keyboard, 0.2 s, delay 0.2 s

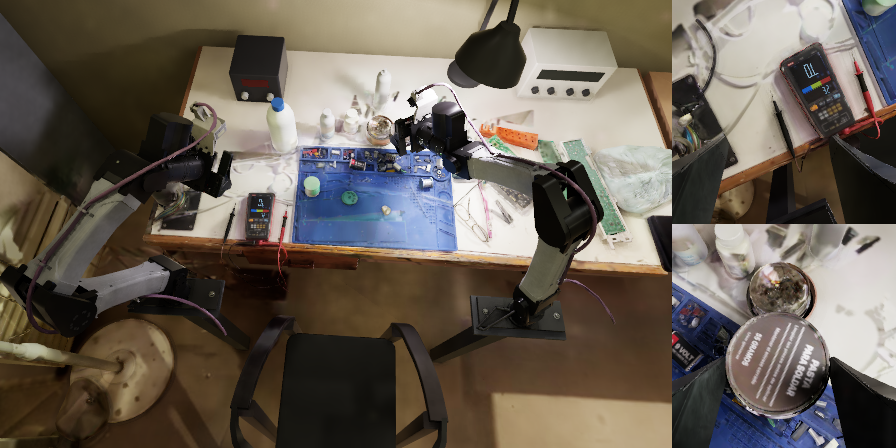R 195 858 674, -46 43 78, 86 0 51, 77. L -271 772 479, 32 74 59, 88 0 -48, 75. Camera 984, 1 91 42, 100 -1 0

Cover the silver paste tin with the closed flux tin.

R> a13 f7 w21 i1 x12
